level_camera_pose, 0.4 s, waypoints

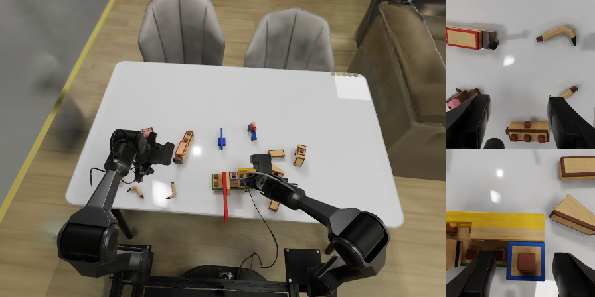R 134 879 391, -2 87 49, 100 0 3, 47. L -230 791 414, 3 97 24, -24 24 -94, 47. Camera 960, 0 86 51, 100 0 0
R534720348498587549600500503047 L443698353503597524476524406047

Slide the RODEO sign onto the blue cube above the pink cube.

R532713346498587550600500503047 L443698354503597524477524406048
